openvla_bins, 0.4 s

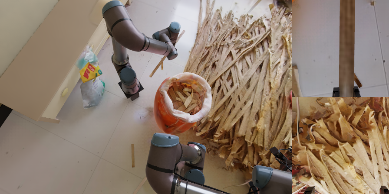R 643 295 712, 43 -1 90, -54 -80 25, 87. L 194 -392 1298, 0 26 97, -82 -55 15, 21. Camera 1490, 0 -26 -97

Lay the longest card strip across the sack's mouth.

128 128 128 128 128 128 254 136 159 68 128 132 143 0
